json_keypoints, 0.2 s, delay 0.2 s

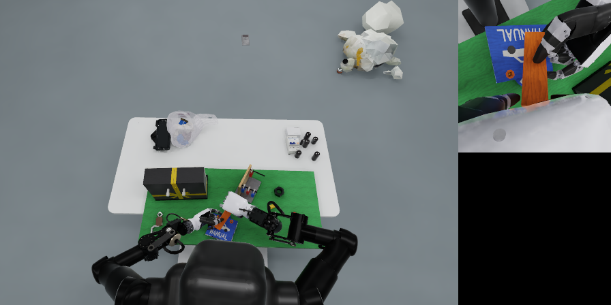R 331 -17 183, -12 33 -94, 44 86 25, 38, tips -56 110 186, -62 171 204, -63 120 151, -83 124 141, -103 129 132. L 305 10 159, 12 -99 11, 73 1 -69, 17, tips 36 117 187, 39 172 198, 43 126 147, 64 131 139, 85 135 132. Camera 34 -18 1286, 47 1 -88, 4 -100 1
{"right": {"points": [345.9, -57.4, 295.3, 318.5, -42.2, 175.9, 344.1, 7.3, 190.2], "thumb": [-56.2, 109.9, 186.4], "index": [-62.4, 170.8, 203.7], "middle": [-63.1, 119.7, 150.6], "ring": [-83.2, 124.5, 140.8], "little": [-103.4, 129.3, 131.8]}, "left": {"points": [290.0, 128.5, 145.7, 318.2, 10.4, 146.3, 291.2, 9.9, 172.0], "thumb": [36.1, 117.3, 187.4], "index": [38.6, 172.5, 197.8], "middle": [43.0, 126.4, 146.5], "ring": [64.4, 131.3, 139.4], "little": [85.4, 134.8, 132.2]}}

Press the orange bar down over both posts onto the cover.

{"right": {"points": [350.3, -71.8, 335.8, 321.5, -59.3, 215.8, 349.7, -4.7, 231.5], "thumb": [-56.1, 110.5, 186.2], "index": [-62.4, 170.7, 203.7]}, "left": {"points": [289.9, 128.5, 145.8, 312.0, 10.3, 152.3, 297.5, 10.0, 166.1], "thumb": [36.1, 117.1, 187.4], "index": [38.6, 172.6, 197.8], "middle": [42.9, 126.4, 146.4]}}
